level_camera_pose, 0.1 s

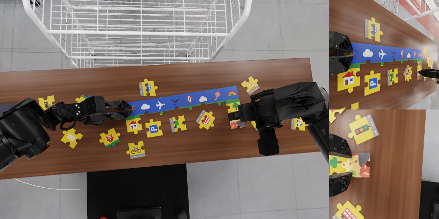R 342 869 89, 3 100 1, -99 3 -16, 29. L -42 870 108, 77 63 13, 17 1 -99, 6. Camera 929, 9 99 12, 100 -9 0
R585717272503600501401503484029 L489718277577563513517501401006

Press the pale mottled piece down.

R585716272503600501401503484028 L489719276576564513517500401005
